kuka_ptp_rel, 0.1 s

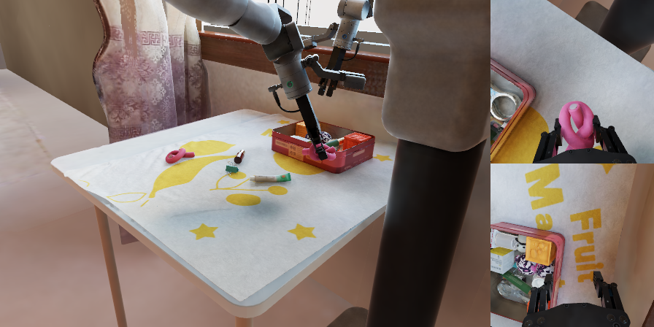R joints 73 60 -86 -78 107 68 -9, 468 -310 142, 10 26 -96, 20 -95 -23, 56. L joints -80 27 111 -105 -19 18 -57, 233 -1 89, -32 -25 -91, -63 77 1, 39. Camera -225 623 384, 70 -60 -40, -65 -76 0

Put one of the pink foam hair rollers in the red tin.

R: GRIP(56.5)
L: PTP_REL {A1 0.53, A2 -2.39, A3 -0.90, A4 2.19, A5 -0.93, A6 1.12, A7 0.10}
L: GRIP(28.7)
